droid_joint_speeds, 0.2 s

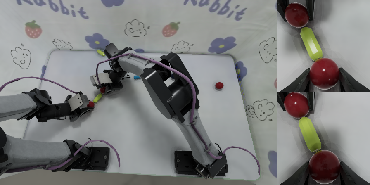R joints 42 143 106 -42 -44 -74, 296 191 18, -36 61 -71, 86 50 0, 34. L joints 40 99 32 -34 44 105, 211 257 21, 35 -61 -71, -87 -49 0, 34. Camera 79 3 606, 33 3 -94, 4 -100 -2

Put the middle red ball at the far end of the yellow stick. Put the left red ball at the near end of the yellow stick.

[0.02, -0.02, -0.03, 0.03, 0.01, 0.02, 0.76, -0.03, 0.00, 0.00, 0.03, 0.01, -0.04, 0.75]
